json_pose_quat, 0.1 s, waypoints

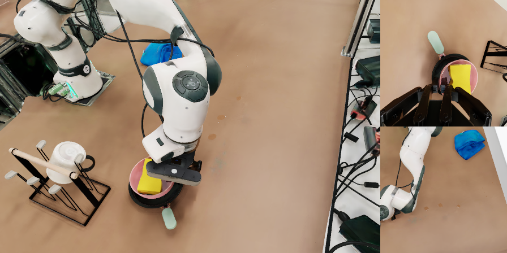R 583 -293 55, -26 -6 -96, -93 -26 26, 5. Camera 867 -608 730, -35 56 -75, 91 41 -13
{"arm": {"position": [0.583, -0.293, 0.055], "rotation": [0.102, 0.789, -0.600, -0.085], "gripper": 0.005}}

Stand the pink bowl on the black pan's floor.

{"arm": {"position": [0.588, -0.296, 0.052], "rotation": [0.097, 0.789, -0.602, -0.072], "gripper": 0.020}}
